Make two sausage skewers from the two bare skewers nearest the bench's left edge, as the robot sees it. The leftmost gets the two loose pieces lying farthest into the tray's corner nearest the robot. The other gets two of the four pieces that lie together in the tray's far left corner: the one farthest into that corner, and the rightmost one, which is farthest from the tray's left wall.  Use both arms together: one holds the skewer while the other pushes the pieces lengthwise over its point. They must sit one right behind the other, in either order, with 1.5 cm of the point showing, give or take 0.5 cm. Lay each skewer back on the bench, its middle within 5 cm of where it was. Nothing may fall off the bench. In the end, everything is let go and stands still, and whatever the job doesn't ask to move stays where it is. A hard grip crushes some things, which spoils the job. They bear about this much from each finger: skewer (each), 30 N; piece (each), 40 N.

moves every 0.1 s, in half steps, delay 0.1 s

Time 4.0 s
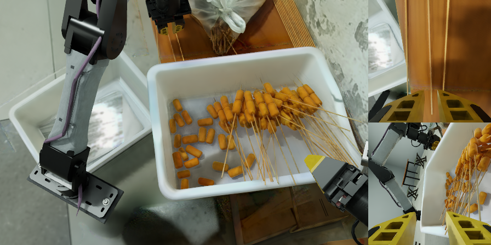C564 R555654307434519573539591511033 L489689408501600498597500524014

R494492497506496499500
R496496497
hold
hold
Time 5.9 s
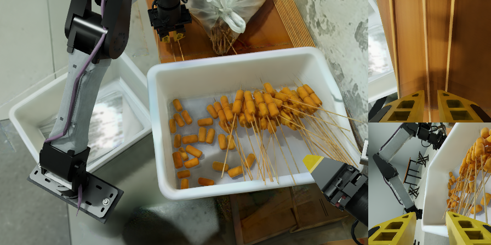C564 R554653306432517572539591515033 L489698409501600499597499524014

L495524496
L495522496
L494520494
L494518494
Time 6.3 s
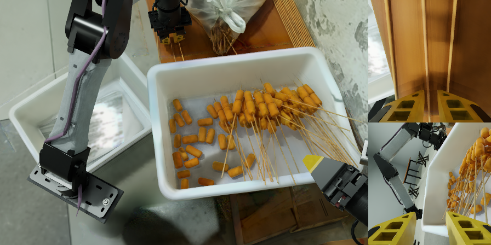C564 R554653306432517572539591515033 L489700410501600499597499524014

L494516494
L495512496
L495512496
L494512494
L494512494
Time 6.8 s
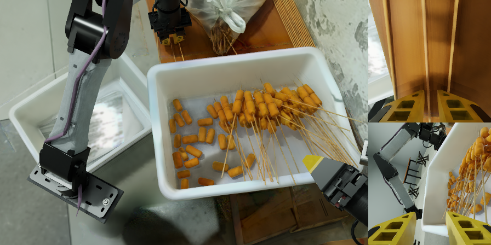C564 R554653306432518572539591514033 L489701409501600499597499524014

L495508496
L499506498
L499506498
L498506497500500500491
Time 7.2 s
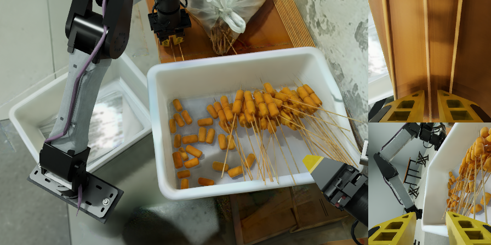C564 R554653306432518572539591514033 L489701409501600499597499524014

L499506498500500500491
L501506497
L502502495
L502502495
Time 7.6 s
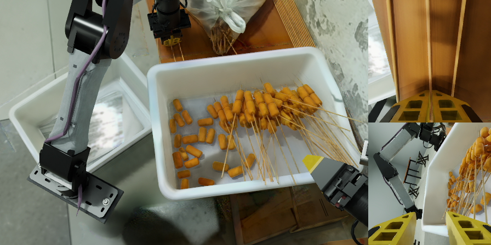C564 R554653306432518572539591514033 L488701409500600499597500524002

L502502495
L502502495
L502502495
L502502495
L502502495
L502502495
L502502495
L500502496
L502502495
L502494495
L502488495
L503464496500500496500
L502442499501500493500
L503402501504500486500
L505364504508500482500
L507324512515500473500
L505344513517500477500
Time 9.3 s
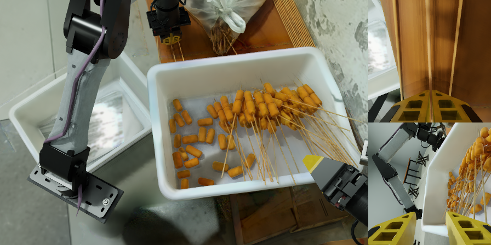C564 R554653306432518572539591514033 L489693408504600498597497524002

L503338510516500475500
L503344496513500474500
L506336490512500473500
L513342465516498475500
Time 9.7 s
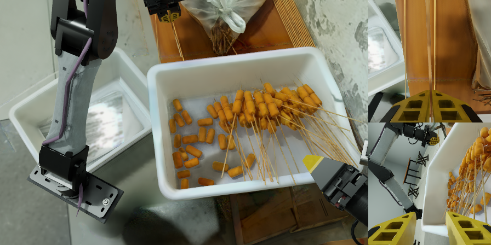C564 R554653306432518572539591514033 L489677411512599504596487525002

L523350443519494480500
L531386421516492487500
L539420410512488493500
L541448409511486499500
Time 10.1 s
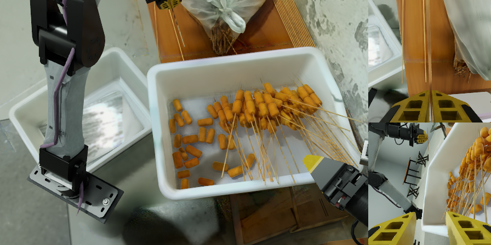C564 R554653306432518572539591514033 L492660403519598510594479525002

L536458421513482499500
L532454430518480499500
L529448433521478500500
L521448459519482496500
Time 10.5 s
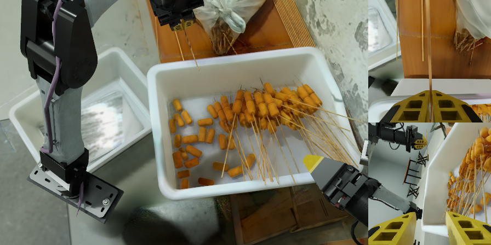C564 R554653306432518572539591514033 L498659387515598510594483528002

L520450457519482496500
L520456450519480496500
L521458435518478499500
L520454450517484497500
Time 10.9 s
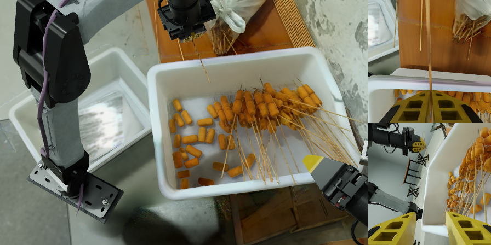C564 R554653306432518572539591514033 L504657375510598516593485533002

L524454452513484495500
L525460450510482494500
L529460438508482493500
L520460450508486493500
